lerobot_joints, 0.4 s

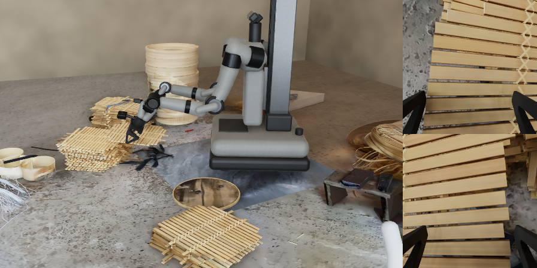R joints -1 -25 5 -93 -9 65 1, 627 -80 175, 57 15 -81, -10 -96 -25, 90. L joints -12 0 5 -89 15 67 -2, 642 172 191, 56 -20 -80, 0 -97 24, 90. Torso joints 11. Base. Camera 199 2080 908, 4 -94 -34, -100 -4 0
{"right_j1.pos": -0.8, "right_j2.pos": -24.8, "right_j3.pos": 5.3, "right_j4.pos": -93.4, "right_j5.pos": -9.1, "right_j6.pos": 65.4, "right_j7.pos": 0.9, "right_grip.pos": 100, "left_j1.pos": -12.3, "left_j2.pos": -0.4, "left_j3.pos": 5.3, "left_j4.pos": -88.8, "left_j5.pos": 14.6, "left_j6.pos": 67.1, "left_j7.pos": -2.1, "left_grip.pos": 100, "t1.pos": 10.9, "forward.pos": 0.0, "left.pos": 0.0, "turn_left.pos": 0.0}

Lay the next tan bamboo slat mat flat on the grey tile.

{"right_j1.pos": -0.8, "right_j2.pos": -24.8, "right_j3.pos": 5.3, "right_j4.pos": -93.4, "right_j5.pos": -9.1, "right_j6.pos": 65.4, "right_j7.pos": 0.9, "right_grip.pos": 99, "left_j1.pos": -12.3, "left_j2.pos": -0.4, "left_j3.pos": 5.3, "left_j4.pos": -88.8, "left_j5.pos": 14.6, "left_j6.pos": 67.1, "left_j7.pos": -2.1, "left_grip.pos": 99, "t1.pos": 10.9, "forward.pos": -19.5, "left.pos": 6.6, "turn_left.pos": -0.5}
